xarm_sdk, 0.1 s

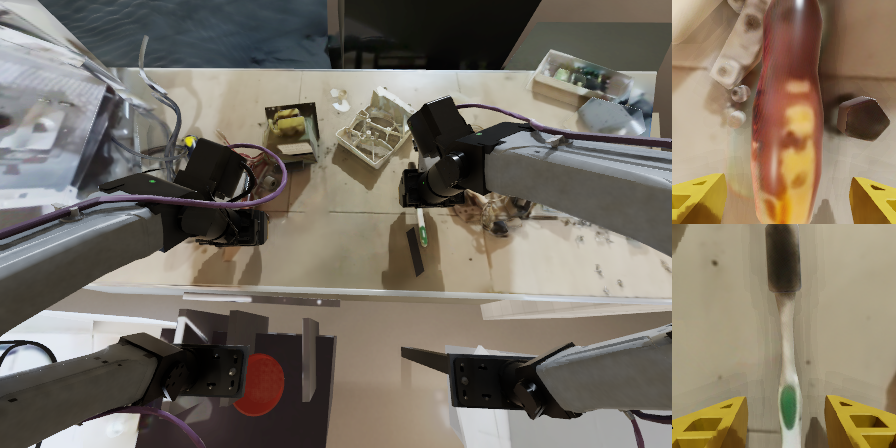R 331 -138 29, 27 3 -96, 7 -100 -1, 35. L 247 210 30, 24 1 -97, 4 -100 0, 57. Camera 67 11 548, 36 3 -93, 3 -100 -2
right.set_servo_cartesian([330.9, -138.4, 29.2, -179.2, -16.0, 3.6])
right.set_gripper_position(324)
left.set_servo_cartesian([247.0, 210.4, 30.5, -179.8, -14.1, 2.5])
left.set_gripper_position(523)

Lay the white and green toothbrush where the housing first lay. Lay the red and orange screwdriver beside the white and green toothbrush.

right.set_servo_cartesian([322.4, -142.5, 14.1, -180.1, -14.1, 4.8])
right.set_gripper_position(298)
left.set_servo_cartesian([247.9, 211.4, 21.4, -180.0, -14.4, 1.2])
left.set_gripper_position(495)
